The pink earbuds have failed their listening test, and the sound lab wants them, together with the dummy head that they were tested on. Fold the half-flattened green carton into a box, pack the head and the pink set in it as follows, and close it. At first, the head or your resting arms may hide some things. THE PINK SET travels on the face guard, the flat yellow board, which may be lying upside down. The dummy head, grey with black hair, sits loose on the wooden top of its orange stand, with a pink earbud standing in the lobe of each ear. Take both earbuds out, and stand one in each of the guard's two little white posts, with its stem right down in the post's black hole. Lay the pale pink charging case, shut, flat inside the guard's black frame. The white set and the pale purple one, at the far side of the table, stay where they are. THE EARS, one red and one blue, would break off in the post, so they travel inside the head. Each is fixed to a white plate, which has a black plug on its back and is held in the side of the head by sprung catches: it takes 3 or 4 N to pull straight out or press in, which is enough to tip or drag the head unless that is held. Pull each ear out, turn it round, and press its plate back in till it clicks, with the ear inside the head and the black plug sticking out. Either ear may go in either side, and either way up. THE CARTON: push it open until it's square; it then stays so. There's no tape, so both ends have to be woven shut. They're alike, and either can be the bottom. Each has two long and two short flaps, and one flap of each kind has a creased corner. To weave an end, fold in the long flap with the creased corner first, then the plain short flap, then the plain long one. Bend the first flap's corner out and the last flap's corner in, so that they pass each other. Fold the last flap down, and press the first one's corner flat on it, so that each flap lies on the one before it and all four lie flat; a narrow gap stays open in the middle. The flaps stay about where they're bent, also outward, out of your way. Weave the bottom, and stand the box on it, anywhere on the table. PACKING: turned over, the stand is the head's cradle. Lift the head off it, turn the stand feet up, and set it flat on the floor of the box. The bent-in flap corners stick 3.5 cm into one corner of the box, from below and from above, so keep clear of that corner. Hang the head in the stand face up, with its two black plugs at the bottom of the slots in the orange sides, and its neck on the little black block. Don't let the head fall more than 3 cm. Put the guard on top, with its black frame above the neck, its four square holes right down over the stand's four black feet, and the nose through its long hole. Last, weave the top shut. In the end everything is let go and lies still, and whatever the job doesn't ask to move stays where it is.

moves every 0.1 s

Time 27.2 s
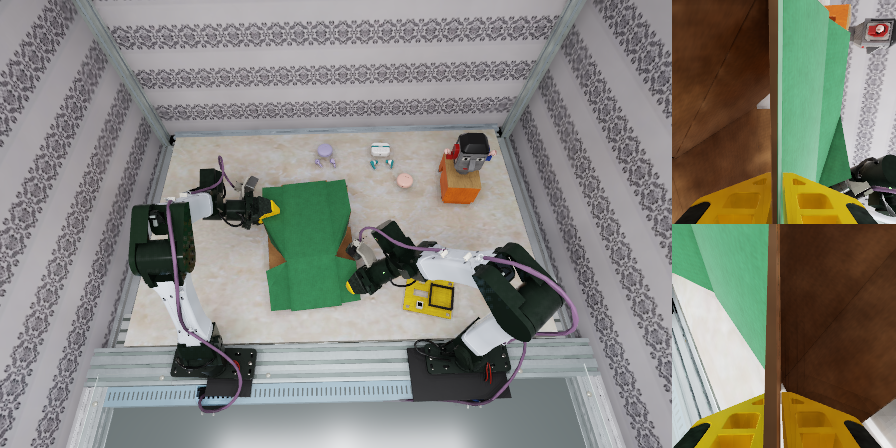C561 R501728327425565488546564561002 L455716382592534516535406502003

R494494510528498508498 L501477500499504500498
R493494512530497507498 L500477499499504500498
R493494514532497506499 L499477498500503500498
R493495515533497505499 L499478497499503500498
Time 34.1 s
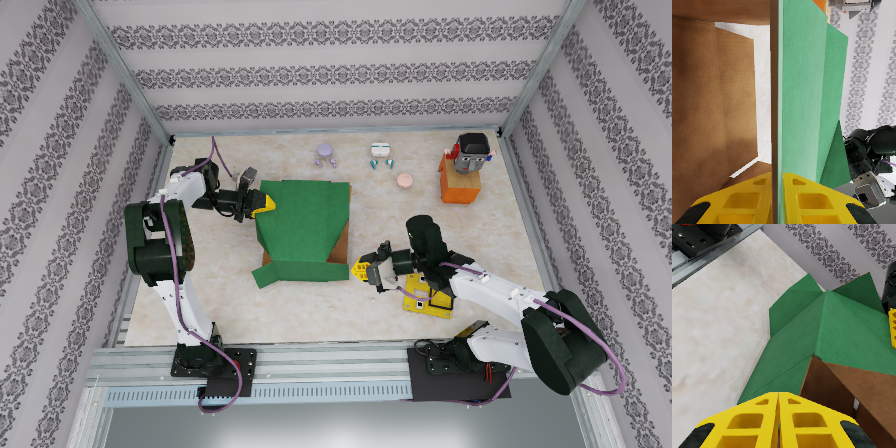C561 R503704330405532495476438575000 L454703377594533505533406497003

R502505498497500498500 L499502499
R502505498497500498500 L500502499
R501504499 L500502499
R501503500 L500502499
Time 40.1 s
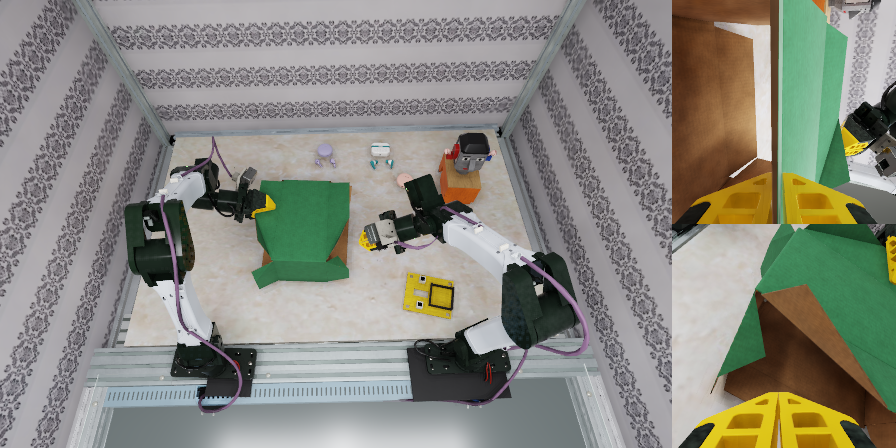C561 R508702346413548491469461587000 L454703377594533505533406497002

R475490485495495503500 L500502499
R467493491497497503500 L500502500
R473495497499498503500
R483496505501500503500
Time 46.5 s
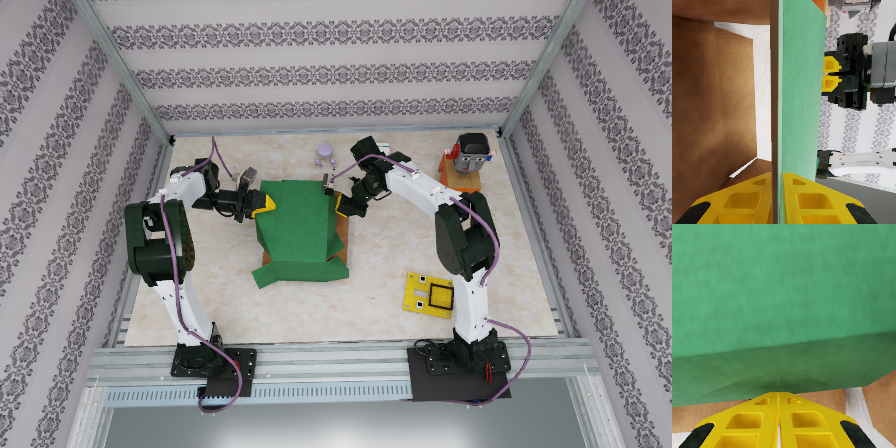C561 R496718379441581500511508599000 L454703377594533505533406497002

R546482519508501509500
R560477536514502516500
R545483555523495523500
R519492565530486527500
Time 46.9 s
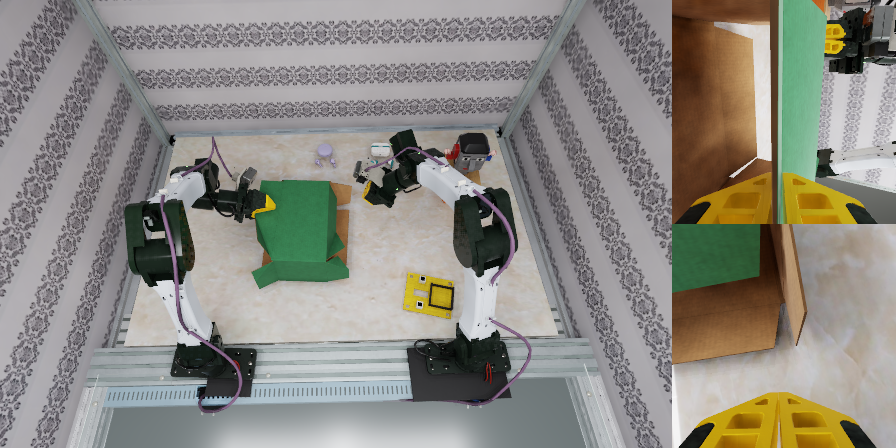C561 R515718393433573513518500598000 L454703377594533505533406497002

R485502556530478525500
R463513544526474521500
R461507529521478517500
R463495520518481514500
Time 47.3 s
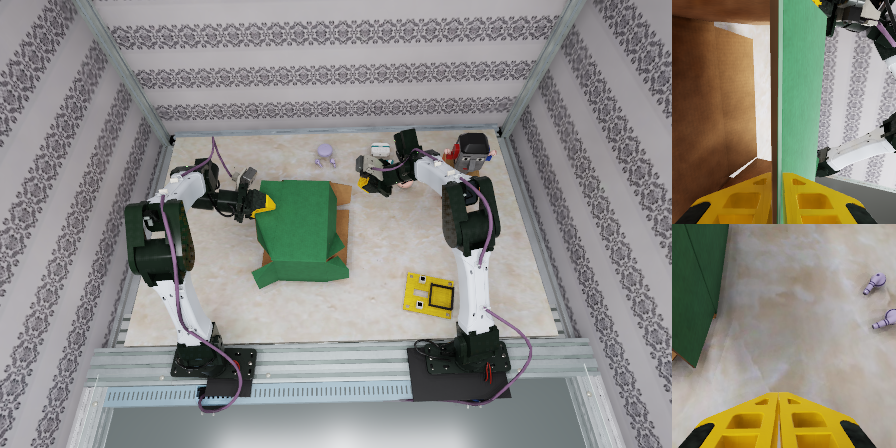C561 R510728408420559513503483598000 L454703377594533505533406497002

R462492507514486511500
R459497499511489509500
R469500493507491507500
R480501493504494505500
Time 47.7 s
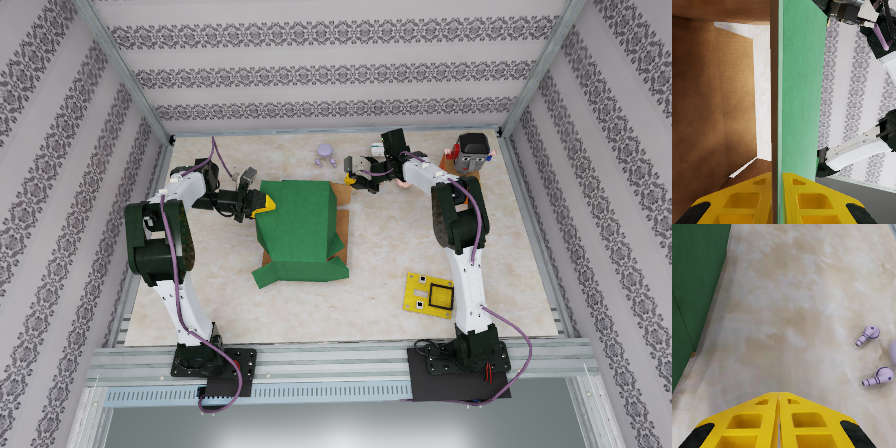C561 R501727410416554512496472596000 L454703377594533505533406497002

R496501483501496504500
R505501472500497504500
R507498461499497504500
R502479461503497505500
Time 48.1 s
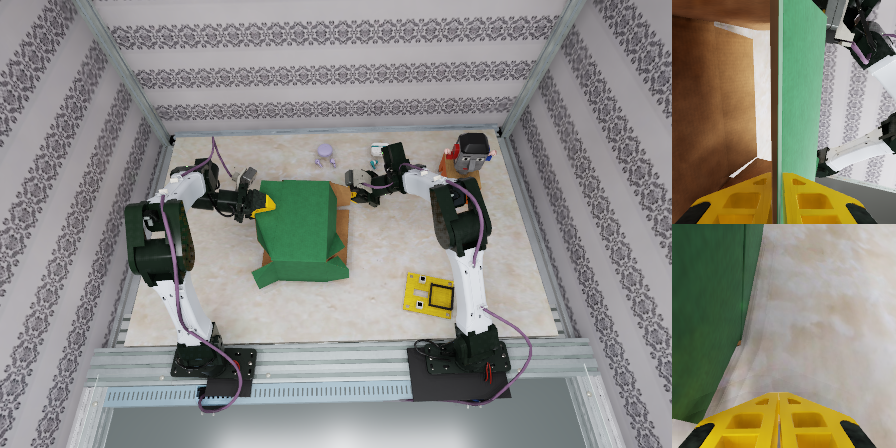C561 R502734401416554508495478597000 L454703377594533505533406497002

R494474466506498504500
R487474467507498504500
R476475470507498504500
R469476471506498504500
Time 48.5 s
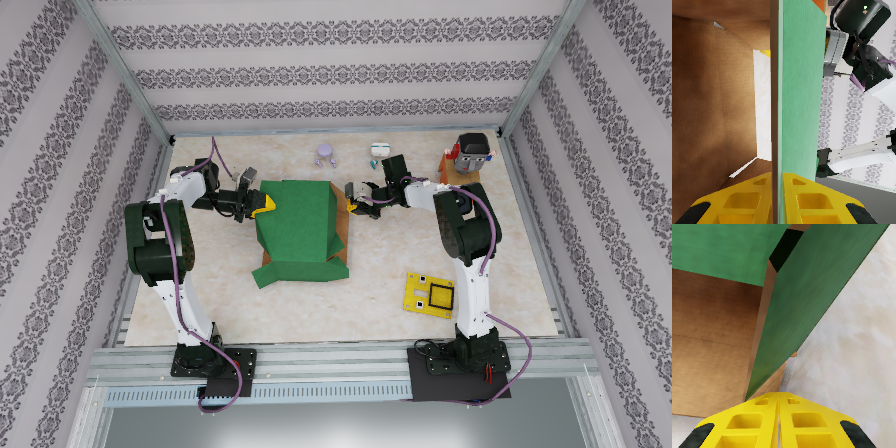C561 R500733390416554508494477597000 L454703377594533505533406497002

R466477480506499504500
R465477487506499504500
R474477493505499503500
R483477496505500503500
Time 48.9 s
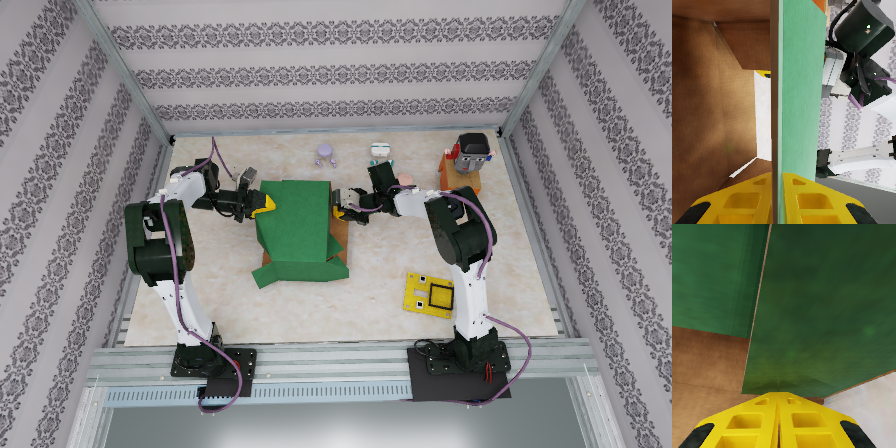C561 R492733386416554508494476597000 L454703377594533505533406497002

R491478498505500504500
R493478498505499504500
R510474494505499504500
R527471489504499503500
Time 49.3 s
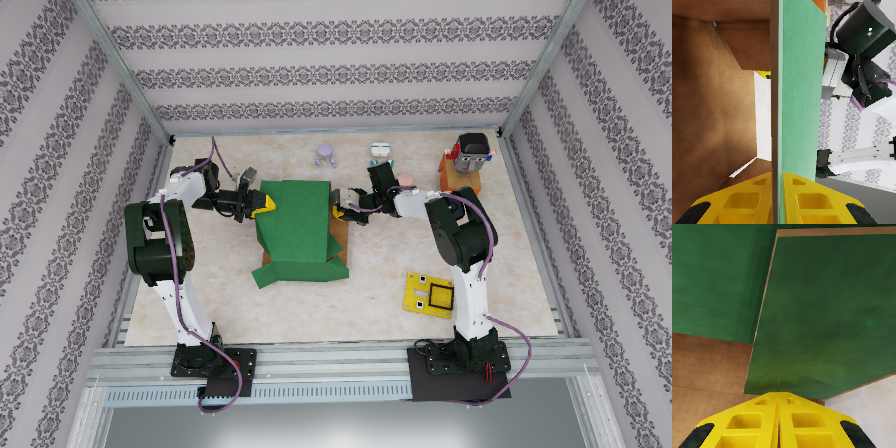C561 R493731385416553509495476597000 L454703377594533505533406497002

R541485472495501502500
R550504457486503501500
R552525443477504500500
R547535437473505501500
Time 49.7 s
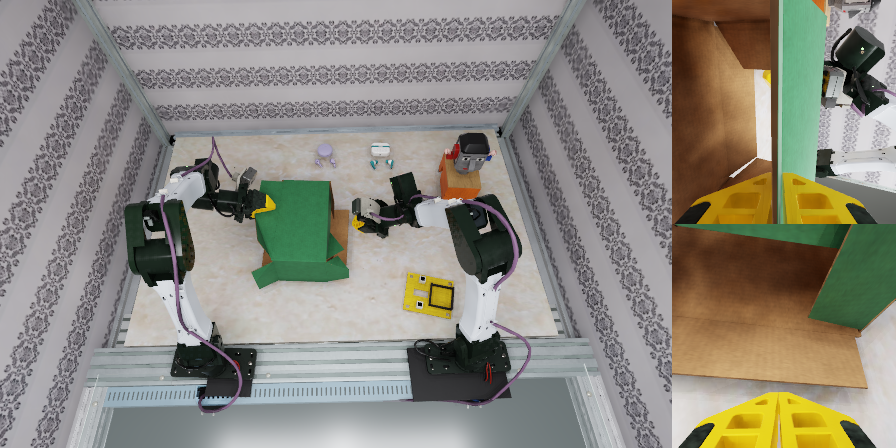C561 R508734373417556507501488599000 L454703377594533505533406497002

R524525455481503502500
R504513474489501504500
R493498492497499505500
R494497494498499504500
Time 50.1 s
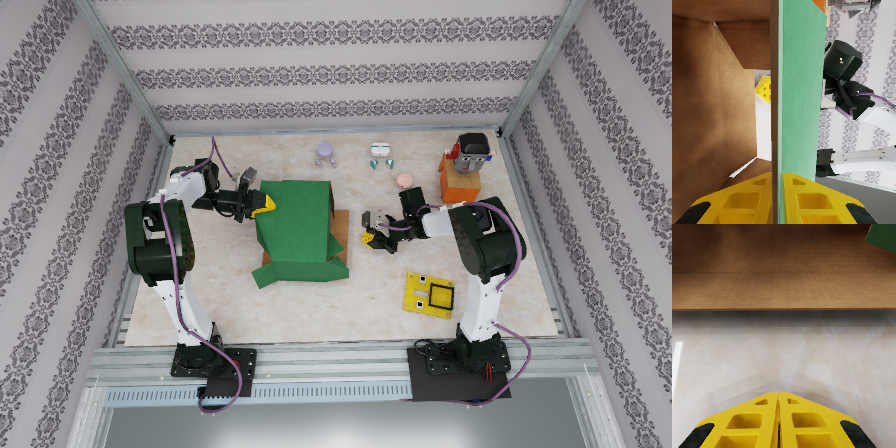C561 R512740367418557505505499600000 L454703377594533505533406497002

R486500492497498504500
R478501492497498503500
R471499492497498503500
R470499495497499502500
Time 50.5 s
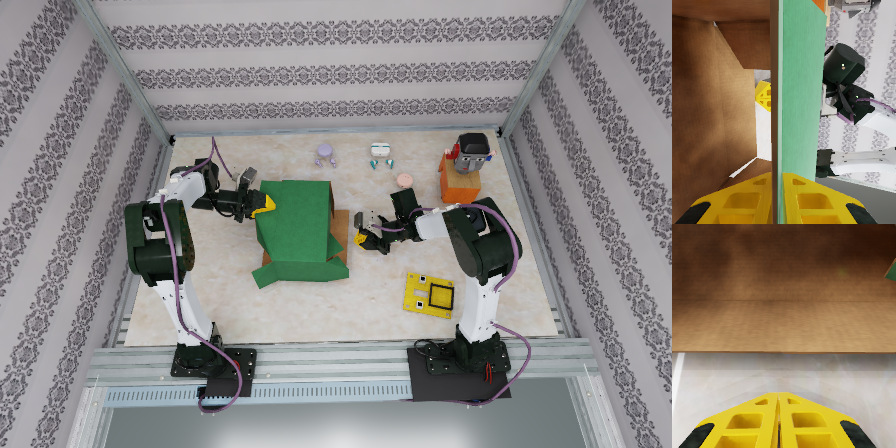C561 R506738365416555502502499600000 L454703377594533505533406497002

R473493500
R473486505
R472482507
R470478506
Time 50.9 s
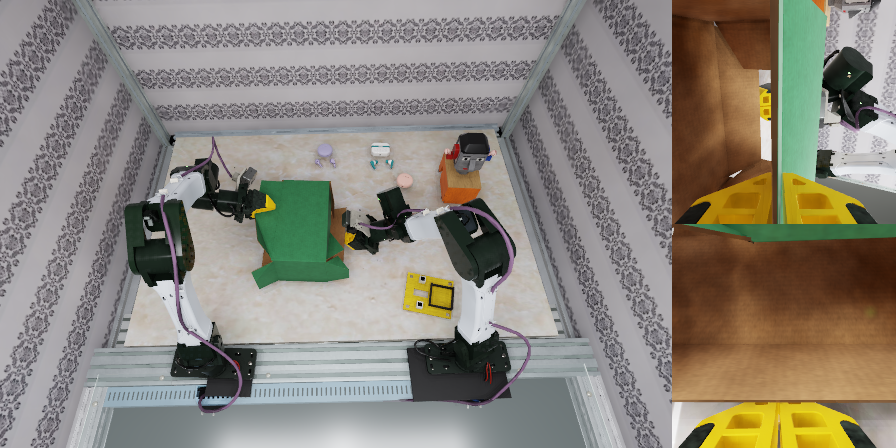C561 R498736364417555502503501600000 L454703377594533505533406497002

R470480505
R470482504
R479487504
R487490503
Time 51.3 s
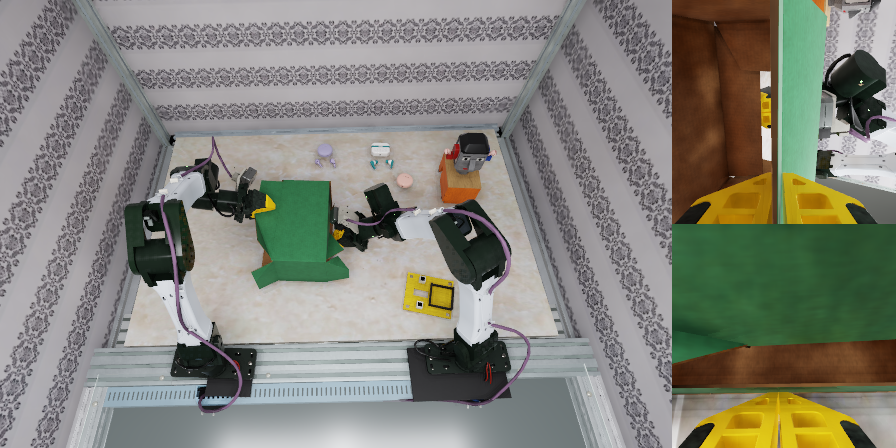C561 R491733365417556502504502600000 L454703377594533505533406497002

R491492503
R492492503
R511485502502499502500
R531479501502498502500
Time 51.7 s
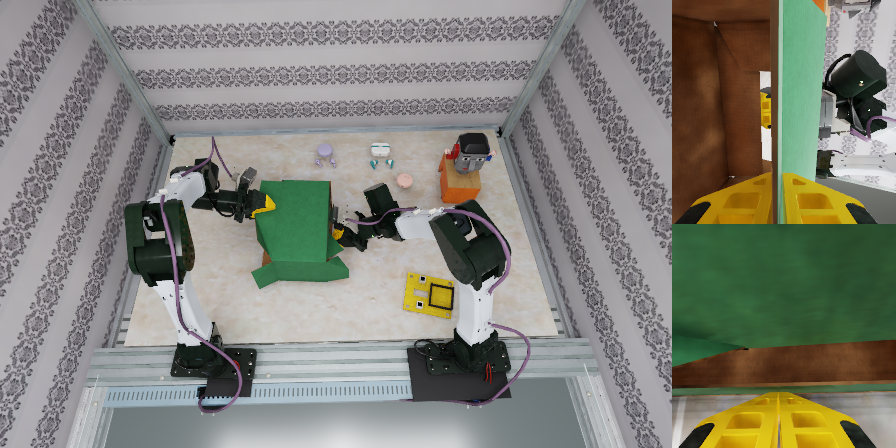C561 R491733365417556502505503600000 L454703377594533505533406497002

R553479496502498502500
R570481490502498503500
R556483458505496506500
R534482428507493509500
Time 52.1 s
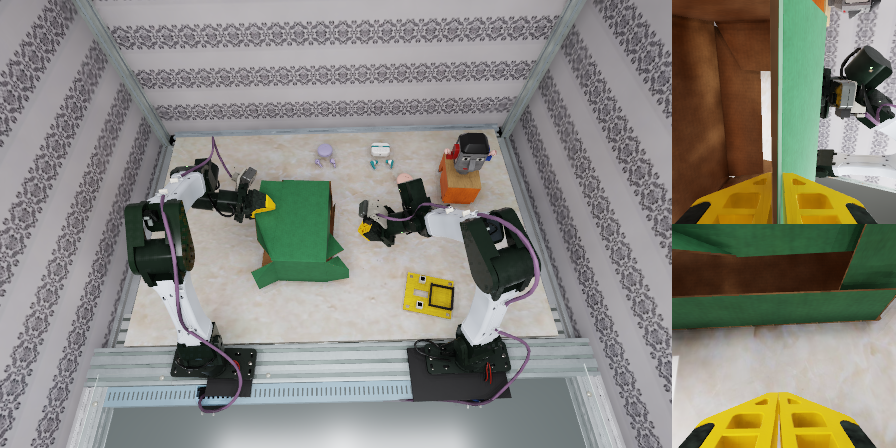C561 R511727363417555509510498600000 L454703377594533505533406497002

R512473407511489513500
R501461410516488517500
R496467444514491514500
R496480473508494510500
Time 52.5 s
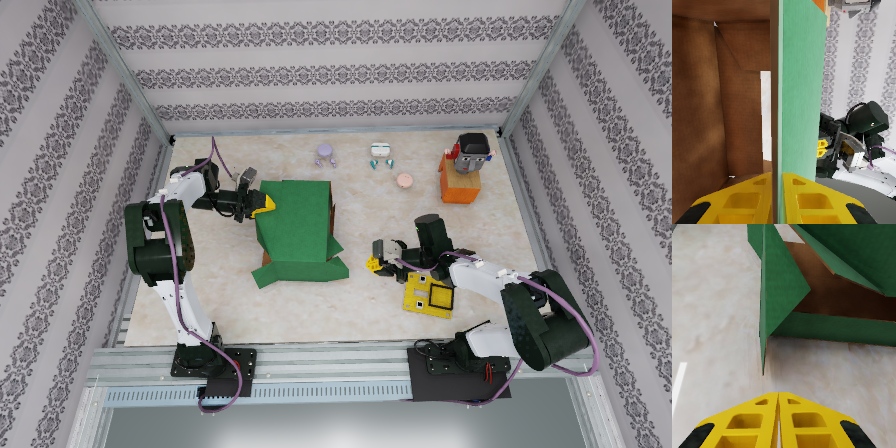C561 R513718339411544508501485599000 L454703377594533505533406497002

R497492494502497505500
R500500494499498503500
R500501493498498502500
R500502493498498502500
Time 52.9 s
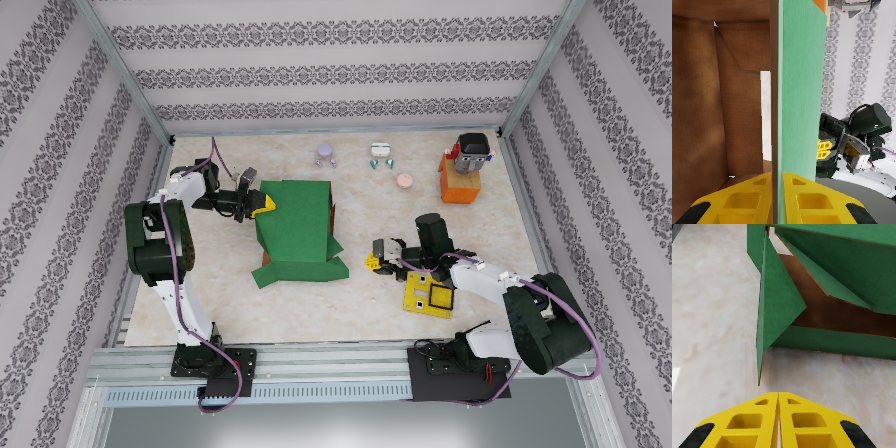C561 R512717339409542508501483599000 L454703377594533505533406497002

R501503493498498502500
R501503495
R501502497
hold
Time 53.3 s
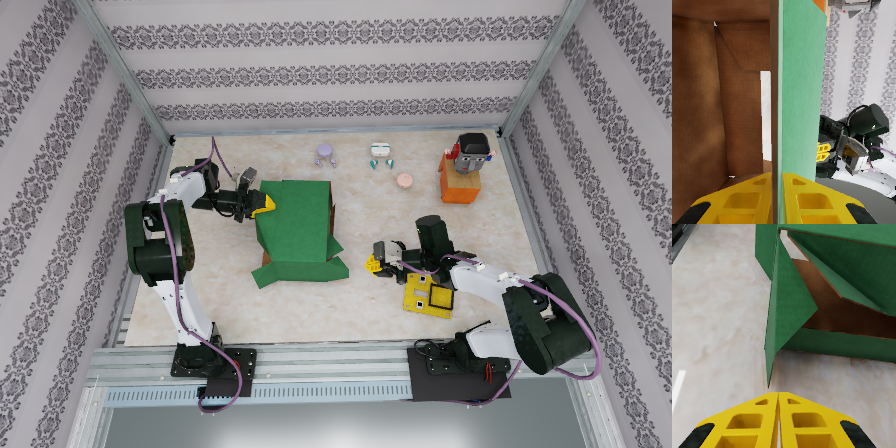C561 R512717337409540506499484599000 L454703377594533505533406497002

hold
hold
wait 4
R490509489515497494500
R479517477530493490500
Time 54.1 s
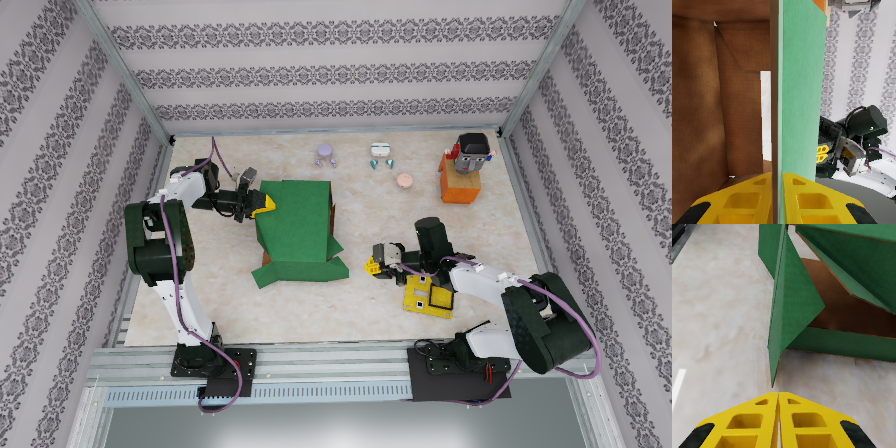C561 R512718336409541505498484599000 L454703377594533505533406497002

R472521471542492489500
R472516482549494492500
R477507499547499497500
R478500509543502500500
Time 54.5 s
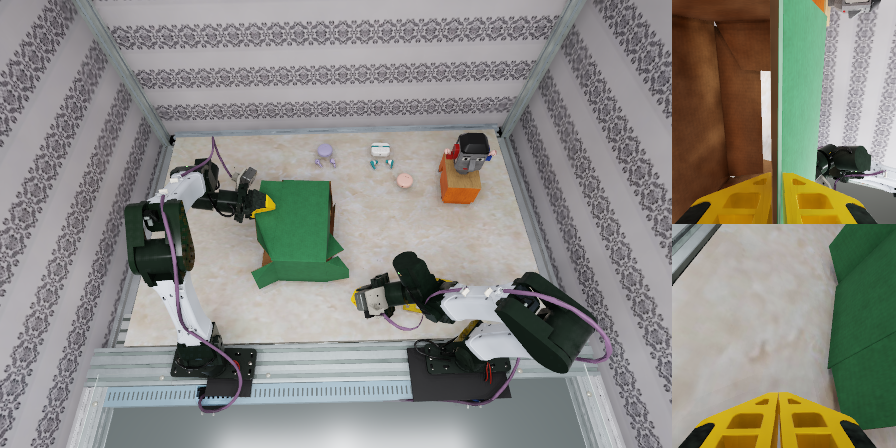C561 R504730320413549504477451584000 L454703377594533505533406497002

R477499523533505502500
R474498532524506503500
R480493532517507504500
R482482528515506506500
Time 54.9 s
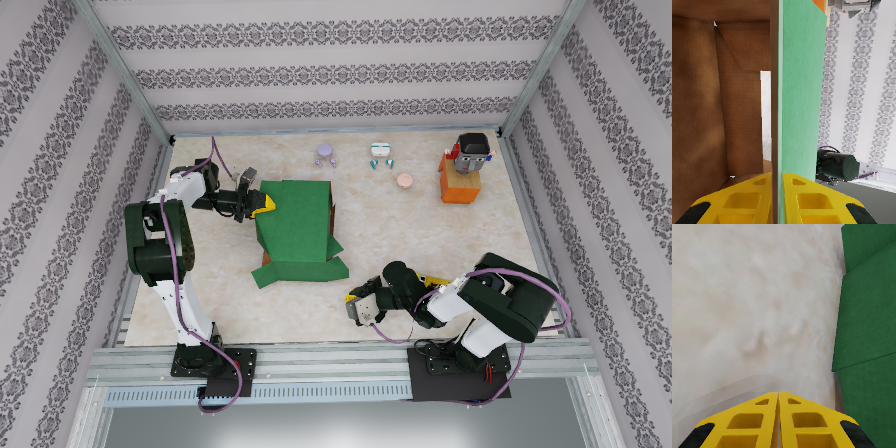C561 R500736323414550512476440577000 L454703377594533505533406497002

R489475534513504507500
R496480542511504505500
R496485548509503504500
R493489546506501503500
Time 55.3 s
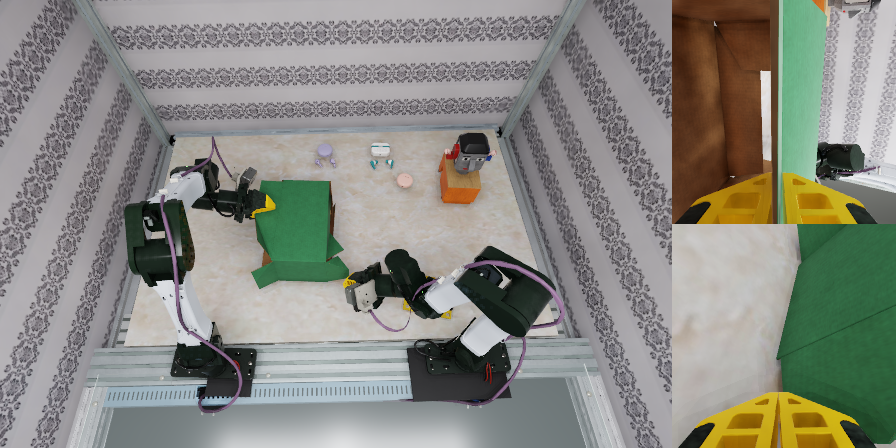C561 R499732334413546520482435573000 L454703377594533505533406497002

R483491539505498502500
R477491536504497502500
R472491530504498501500
R471493525503499500500
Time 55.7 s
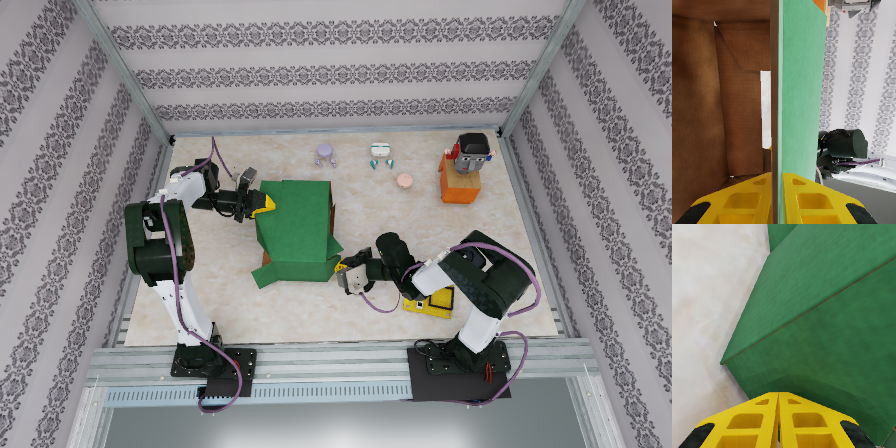C561 R493732343412544518482434573000 L454703377594533505533406497002

R479494517503500500500
R487493514504501500500
R492493511504501500500
R492493510504502500500
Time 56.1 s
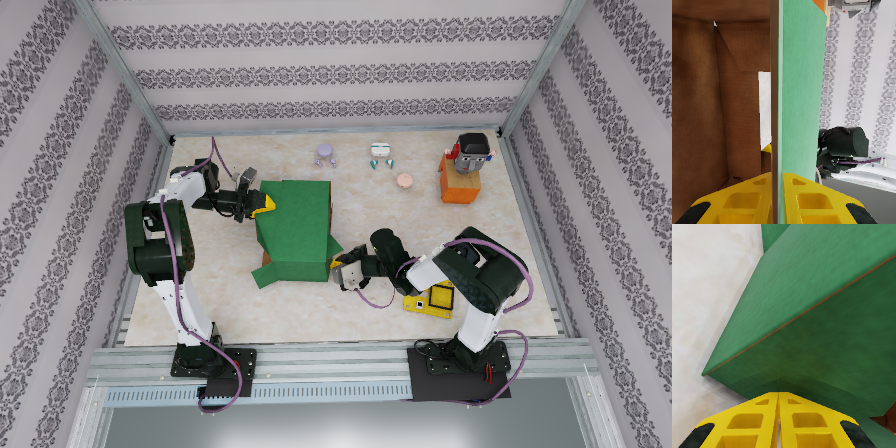C561 R491732345412545517481434573000 L454703377594533505533406497002

R508488508504502500500
R524484506504502500500
R523484505504501501500
R517488501503500501500
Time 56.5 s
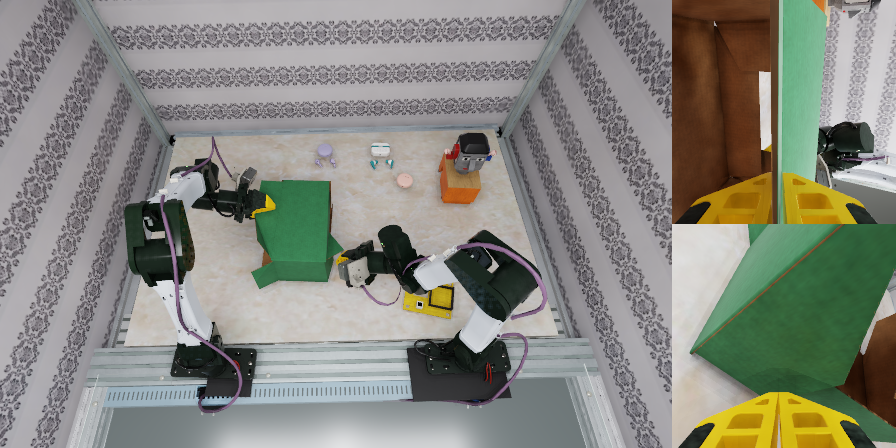C561 R495728347412543521484432571000 L454703377594533505533406497002

R506497496
R504500495
R504500495
R504499495
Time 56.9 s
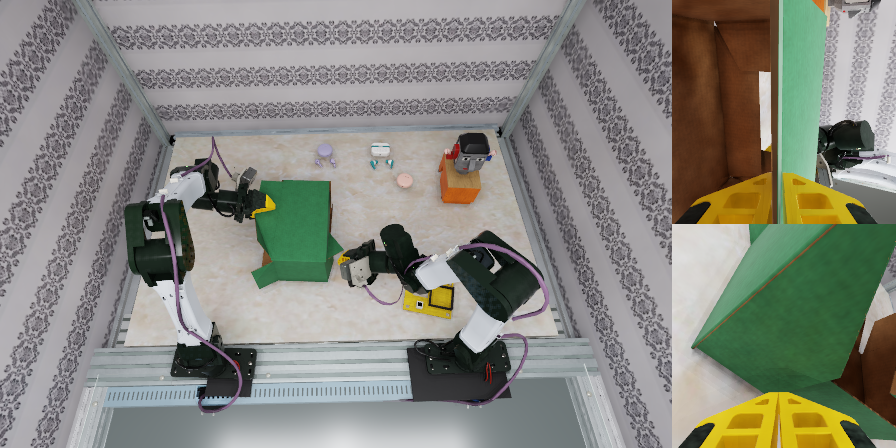C561 R496729347412543520482432571000 L454703377594533505533406497002

R503498496
R501496498
R500497500
hold
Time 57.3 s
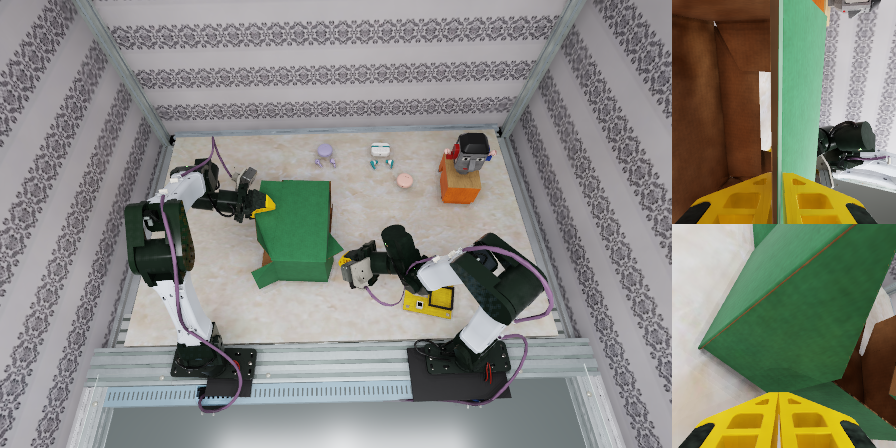C561 R496728346412543519482432571000 L454703377594533505533406497002

hold
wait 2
R518479503499503499500
R536458506498506498500
R534439511497503498500
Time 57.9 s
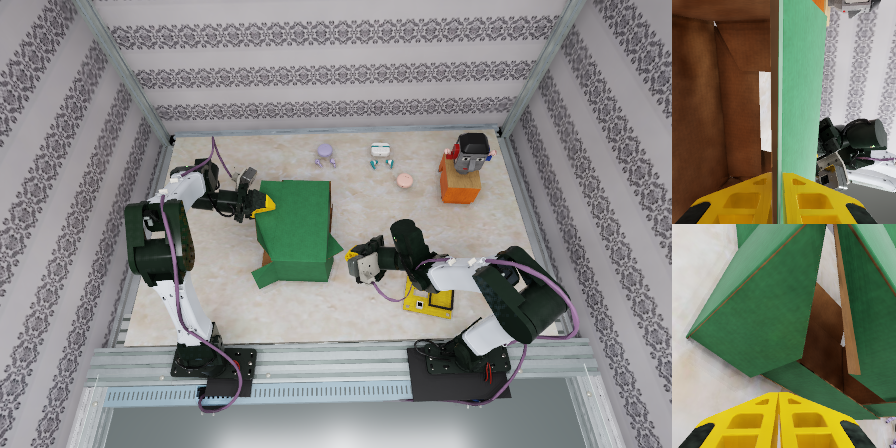C561 R502718348412542524486430570000 L454703377594533505533406497002

R522438511493497497500
R492460508488488495500
R474477505486484494500
R469498498487484495500
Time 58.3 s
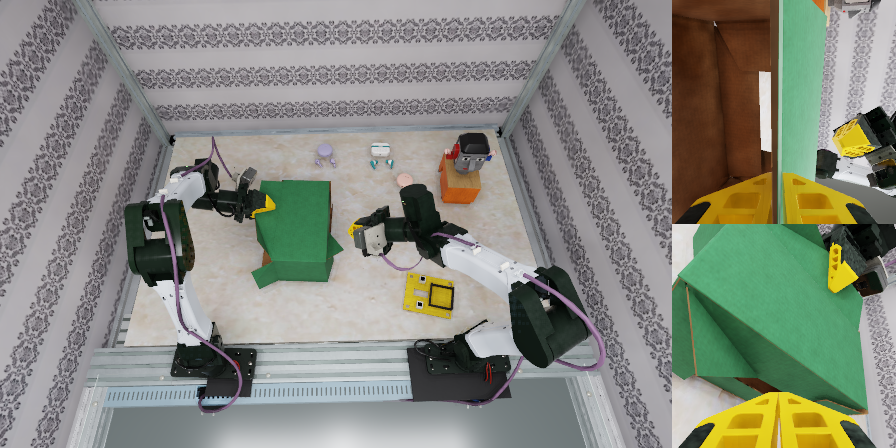C561 R501699355411542517481431570000 L454703377594533505533406497002

R470509496489486495500
R471518492492490497500
R469521495495493498500
R477516498497496499500
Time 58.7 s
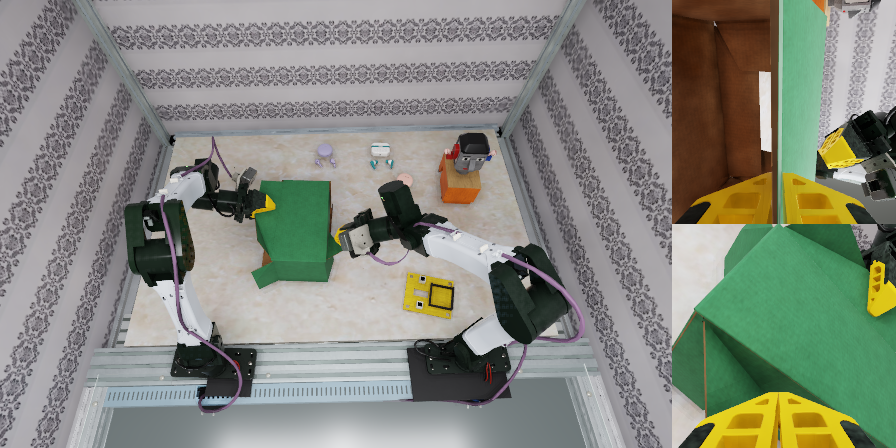C561 R493705351412547503469439573000 L454703377594533505533406497002

R484506504
R491497509
R492496509
R499506503
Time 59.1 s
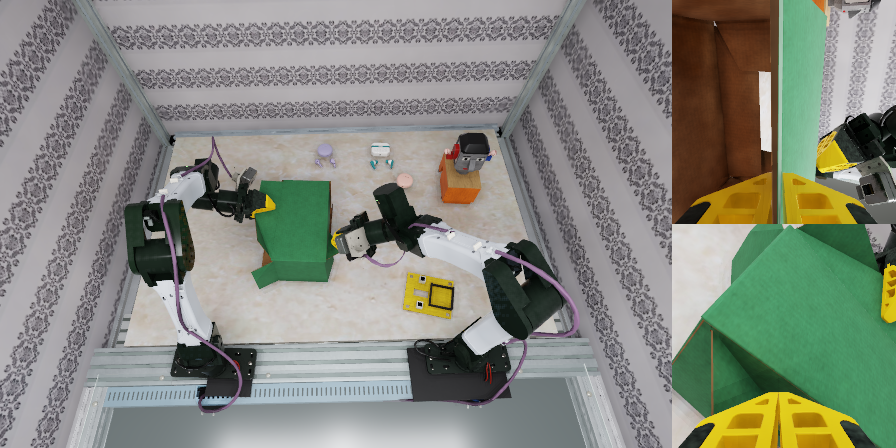C561 R492707350412547501468439573000 L454703377594533505533406497002

R506516498
R506529491
R504538485
R491530489
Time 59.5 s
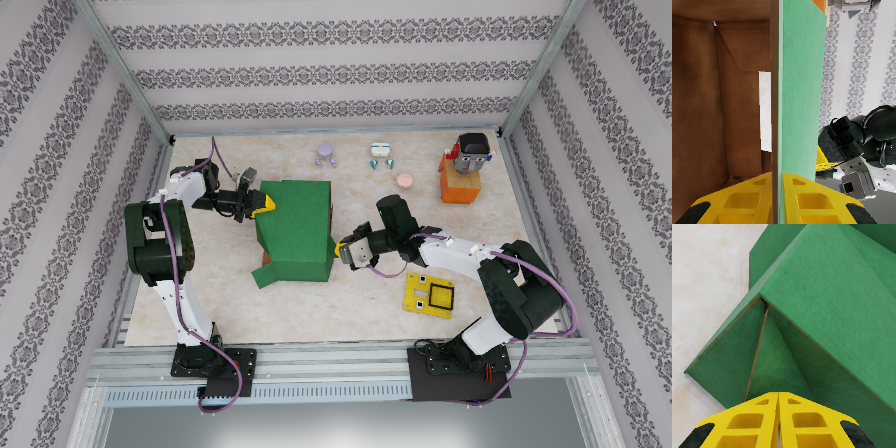C561 R494714346412547501468439573000 L454703377594533505533406497002

R478525494
R473518499
R475513503501503500500
R483509504501503500500
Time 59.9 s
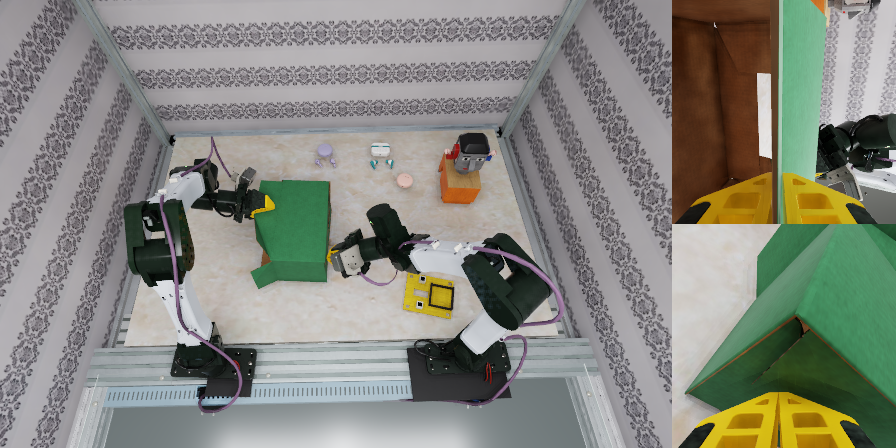C561 R488719345411546500468439573000 L454703377594533505533406497002

R486506504502503500500 L501502500
R488503504502502500500 L502502499
R489503504503502500500 L502502499
R499501503503502500500 L502502499
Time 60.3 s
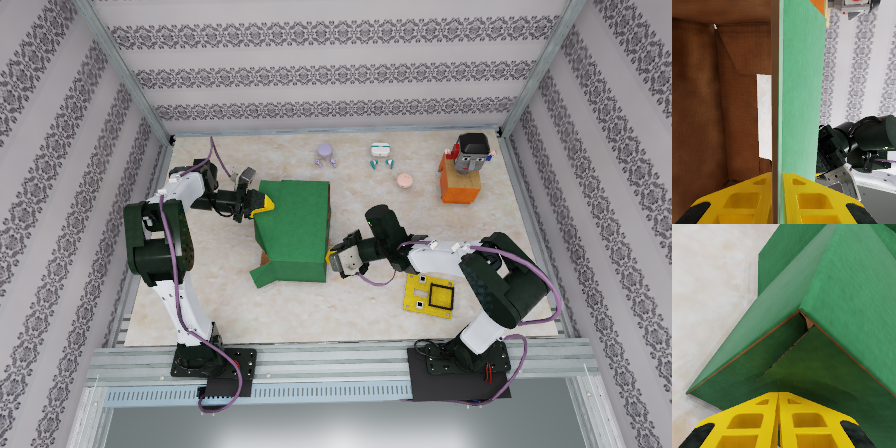C561 R488719345412547500469440574000 L454703377594533505533406497002

R510499502503501500500 L502502499
R520497501503501500500 L503502499
R529495499503501500500 L503502499
R523495499 L502502499
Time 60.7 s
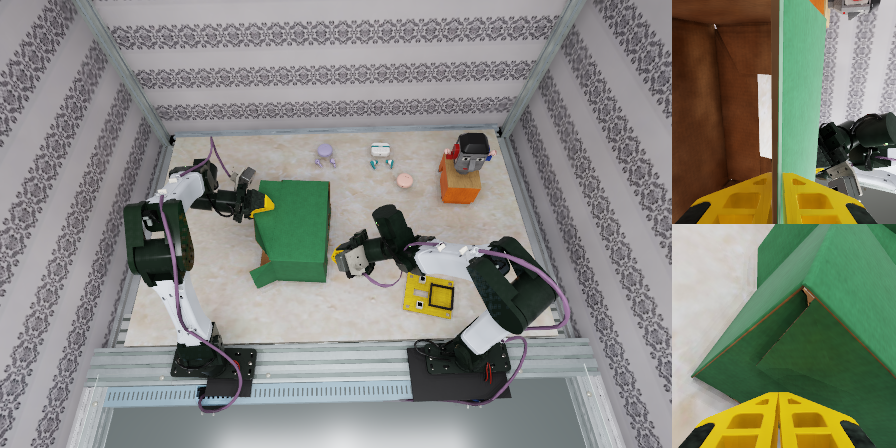C561 R493718345411546504471438572000 L454703377594533505533406497002

R514499496 L502502500
R506503494 L502502500
R505505494 L502502499
R504504495 L502502499
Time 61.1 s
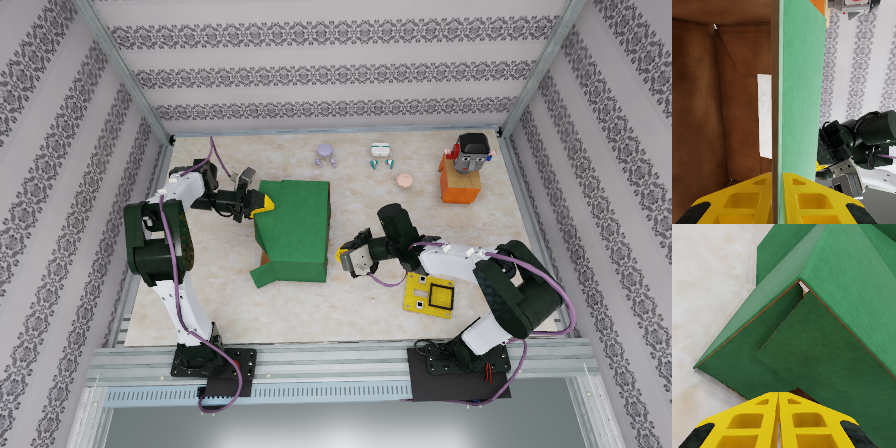C561 R494717345411546503470437572000 L454703377594533505533406497002

R504504496 L502502499
R504503497 L503502499
R503501498 L503502499
L502502499
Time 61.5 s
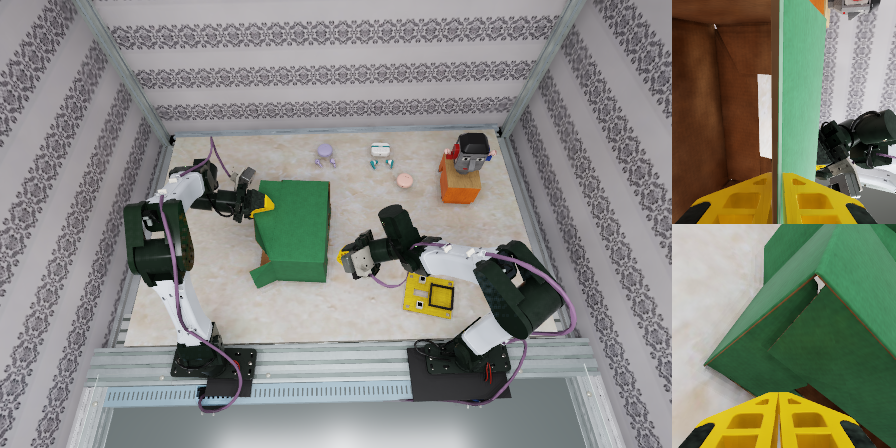C561 R495718344412547502469438572000 L454703377594533505533406497002

L502502500
L502502500
L502502499
L502502499
R522490500499502500500 L502502499
R545480499498503499500 L503502499
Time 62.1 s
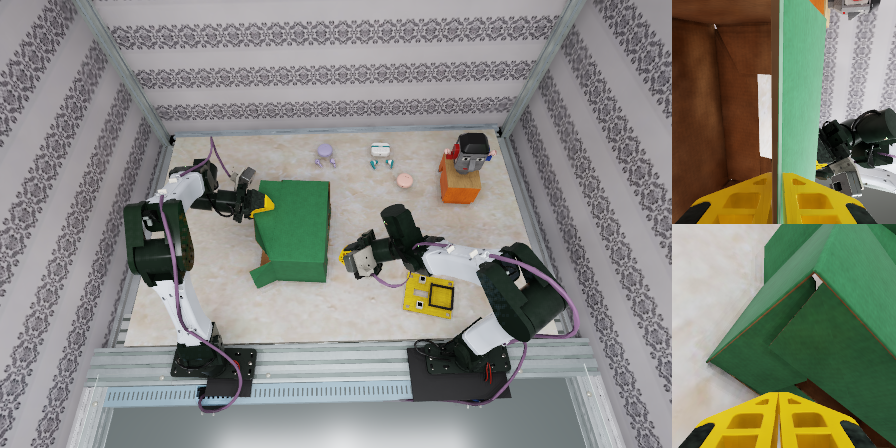C561 R499716345412546504471438573000 L454703377594533505533406497002

R551474500494508496500 L503502499
R543477496489509494500 L502502499
R533485493482512491500 L513494499500500512498
R530484496479515490500 L524486498501500523498
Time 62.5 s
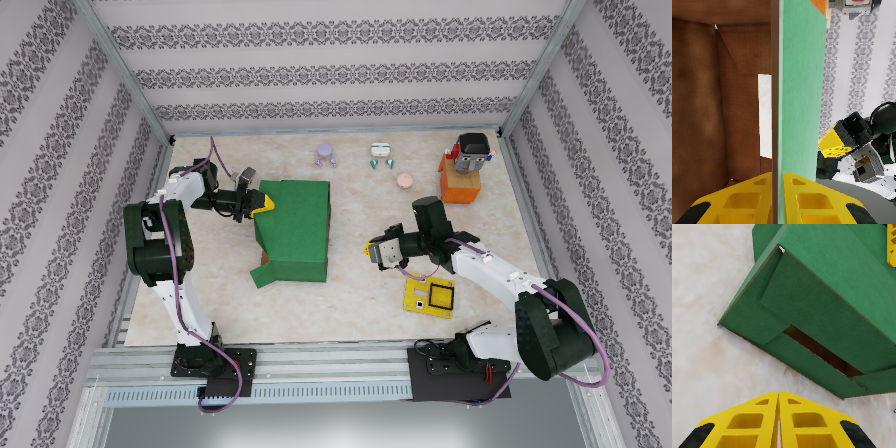C561 R513708345414550510477444580000 L454703377593537505537407497002

R532479501479519489500 L532478498501499534498
R535479503478523488500 L538472498501499538498
R537482504477524487500 L540468498502499537498
R538484503476526487500 L539464495504500534498
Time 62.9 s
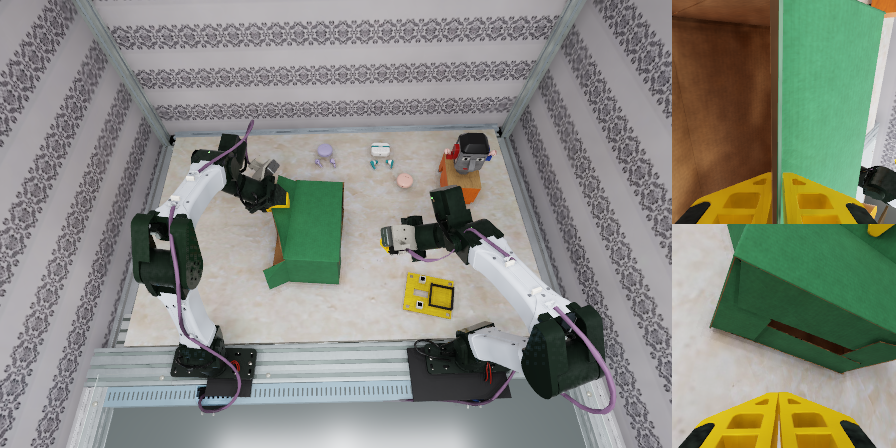C561 R523699346421559517490460591000 L465701376569573502573432496003

R538484502476526487500 L539461489505503532498
R538483501477526487500 L541458487506505529498
R539482501478526487500 L538460480508514522498
R539482501478526487500 L533465470508521516498
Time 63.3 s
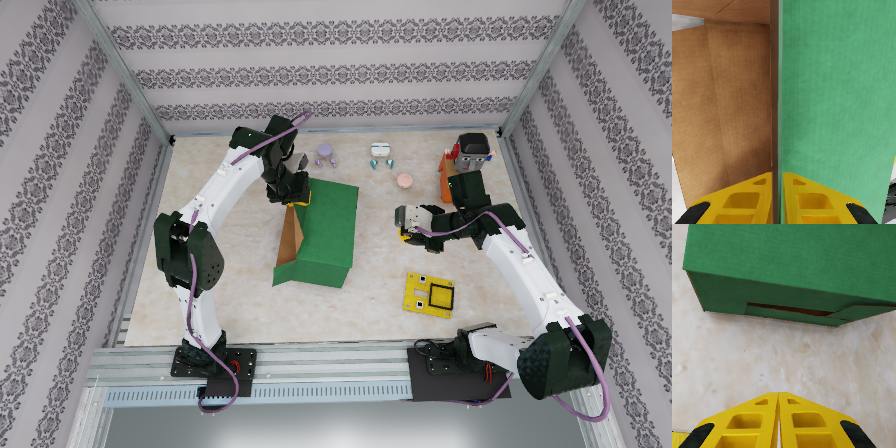C561 R533691347432569523510477597000 L475694374535594502593466487003

R538484500478526488500 L529470460506527512498
R536487499477525488500 L530470454505532511498
R529493497478522490514 L531472452505537507498
R523496496481519491506 L530474450505540504498
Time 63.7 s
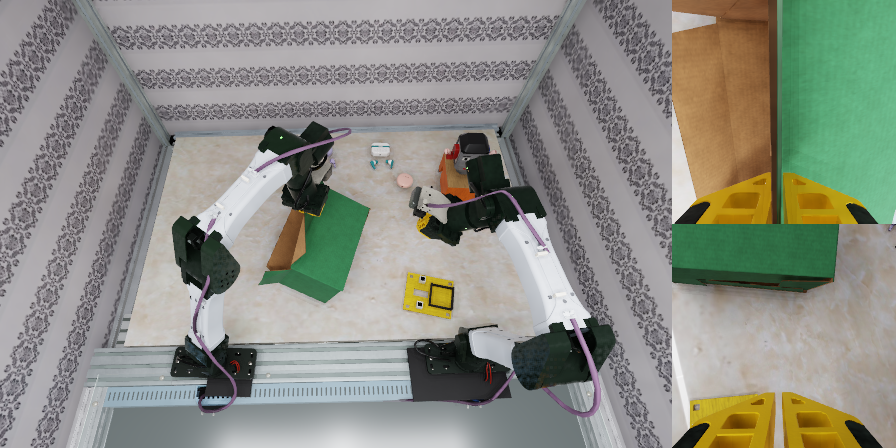C561 R542684348442578525529491595006 L482691364513599503592489462003

R515499495485515492500 L526478449504542501498
R511500497488512493500 L524479447502543500498
R507500499491509494507 L525479445502545499498
R504500500493507494507 L524479442501546498498
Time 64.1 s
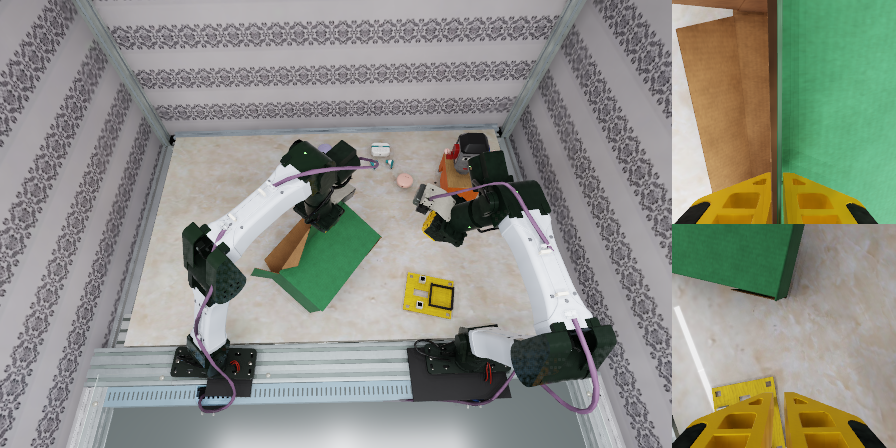C561 R544683345447582522538499593007 L487691355499600507574505433003

R501500500495506495508 L524479442500547496498
R498500500496505495505 L524480444500547495498
R495500500497504496507 L525482446499547494498
R494499499498503496505 L527484447499547493498
